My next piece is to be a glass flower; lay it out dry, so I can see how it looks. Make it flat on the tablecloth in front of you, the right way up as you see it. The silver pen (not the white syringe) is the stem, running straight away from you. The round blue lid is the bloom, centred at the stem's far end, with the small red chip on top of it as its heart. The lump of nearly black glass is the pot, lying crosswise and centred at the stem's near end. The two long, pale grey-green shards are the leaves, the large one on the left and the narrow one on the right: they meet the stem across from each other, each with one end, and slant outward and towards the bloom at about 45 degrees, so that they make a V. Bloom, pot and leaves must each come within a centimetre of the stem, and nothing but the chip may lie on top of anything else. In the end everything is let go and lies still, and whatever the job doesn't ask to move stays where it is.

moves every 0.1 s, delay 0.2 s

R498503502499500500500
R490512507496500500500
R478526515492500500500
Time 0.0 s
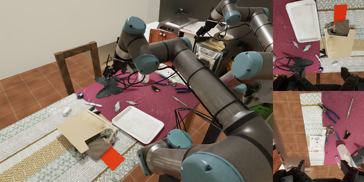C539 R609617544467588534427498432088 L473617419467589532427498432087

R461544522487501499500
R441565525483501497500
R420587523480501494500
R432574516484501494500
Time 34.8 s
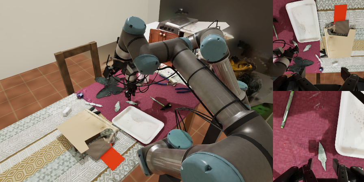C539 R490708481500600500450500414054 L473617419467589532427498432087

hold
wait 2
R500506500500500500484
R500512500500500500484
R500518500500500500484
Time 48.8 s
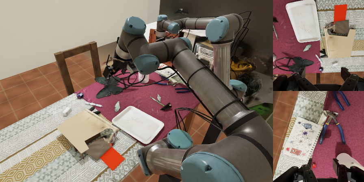C539 R545676579500600499456500410054 L473617419467589532427498432087

R461583543500488501500
R468575535500489500500
R477556524501492500500
R485538516501494500500
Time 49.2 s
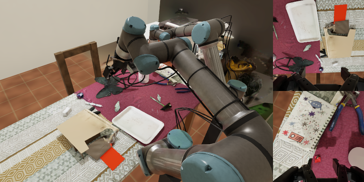C539 R533698592500600499466499406054 L473617419467589532427498432087

R491524510501497500500
R495512505
R497506503
R499502501
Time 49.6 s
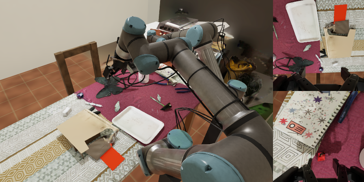C539 R530707596500600500470500404054 L473617419467589532427498432087

R499501501
hold
hold
hold
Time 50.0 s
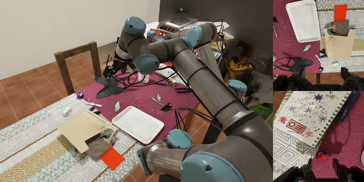C539 R530708596500600500471500404054 L473617419467589532427498432087

L499499502
L496498507499500499500
L490496516498499498500
L483493528498498497500
L474492540496497496500
L466493552495497495500
L456497564495496494500
L447503574494495493500
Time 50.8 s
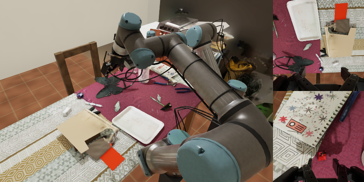C539 R530708596500600500471500404054 L469616426469590530428498431087

L438512584493495493500
L429523591493494492500
L422537596492494491500
L438533575494495493500
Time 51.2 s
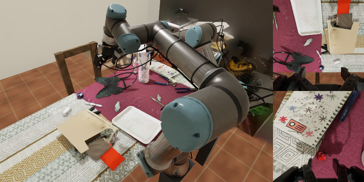C539 R530708596500600500471500404054 L456617444473593523431498428087

L433545576494495492500
L428558576494494492500
L419576580493494491500
L434565563495495493500
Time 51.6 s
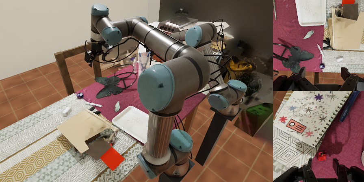C539 R530708596500600500471500404054 L439626464479596517434499425087

L431578562494495492500
L429591559494494492500
L444575545495495493500
L440589544495495493500
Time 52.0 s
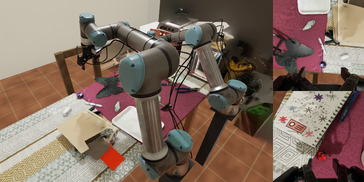C539 R530708596500600500471500404054 L422643480485598511437499422087

L440600540495495492500
L437614538495494492500
L451592528496495494500
L453596524496495494500
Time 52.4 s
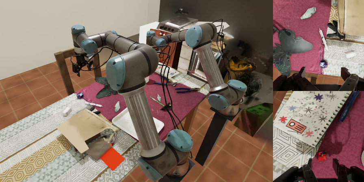C539 R530708596500600500471500404054 L407665491490599506440499420087

L457595519496495494500
L460596515496496494500
L464592511497496494500
L471580507497497495500
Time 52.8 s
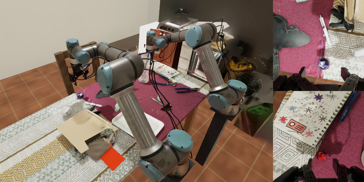C539 R530708596500600500471500404054 L396689497495600502444499417087

L479561504498497496500
L487540502499498498500
L493523501
L496512501
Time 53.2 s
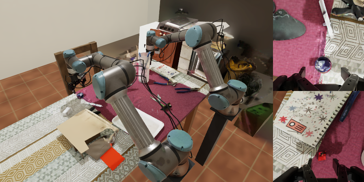C539 R530708596500600500471500404054 L389707498499600500446500416087

L498506500
L499503500
hold
hold
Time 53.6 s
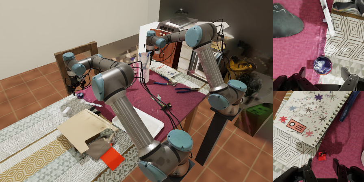C539 R530708596500600500471500404054 L388710499500600500446500416087

hold
hold
L501504498500500499481
L502508496500500499481
L502513496500500499481
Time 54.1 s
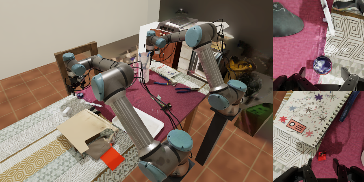C539 R530708596500600500471500404054 L388710499500600500447500415087

L502518497
L501521498499500500495
L501523499
L501520499
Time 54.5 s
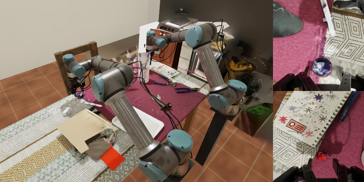C539 R530708596500600500471500404054 L389713498500600500447500415068

L500515500
L501510500
L501507500
L501504500500501500460
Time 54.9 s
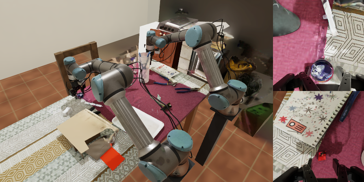C539 R530708596500600500471500404054 L388717498500600500447500415069

L501503500500501500460
L501502501500501500460
L501501501
L501500501500500500460
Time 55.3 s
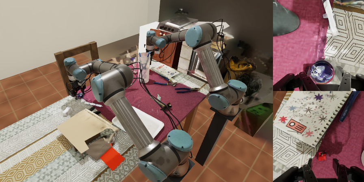C539 R530708596500600500471500404054 L388718498500600500447500415054

L501501500500500500460
L501501500500500500460
hold
hold
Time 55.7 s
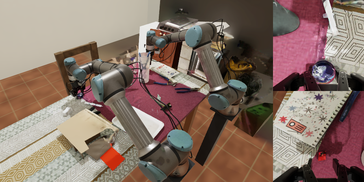C539 R530708596500600500471500404054 L388718498500600500446500416053

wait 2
L501489500
L501478500
L504467498
L507455498
L516448495
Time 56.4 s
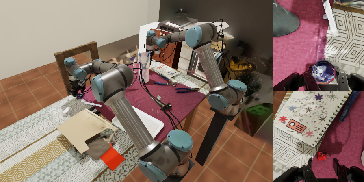C539 R530708596500600500471500404054 L389717497500600499446500416053

L524447493
L522459493
L517471494
L510482496
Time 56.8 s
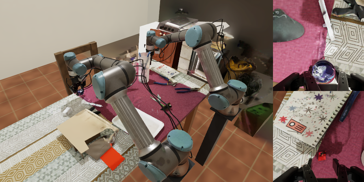C539 R530708596500600500471500404054 L393705496500600500446500416053

L505489498
L502493499
L501495500
L500496500
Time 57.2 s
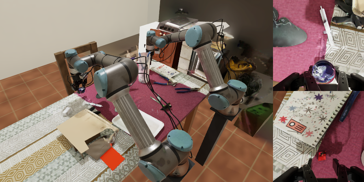C539 R530708596500600500471500404054 L395702496500600500446500416053

L500497500
hold
hold
hold
